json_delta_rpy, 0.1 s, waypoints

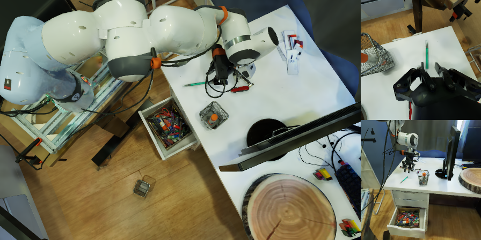R 380 439 69, -34 -38 -86, -75 67 0, 41. Camera 526 42 1038, -13 16 -98, 78 63 0

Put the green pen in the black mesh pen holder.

{"arm": {"position": {"x": -5.4, "y": -3.5, "z": -26.7}, "rotation": {"roll": 0.5, "pitch": -0.8, "yaw": 0.0}, "grip": 0.45}}
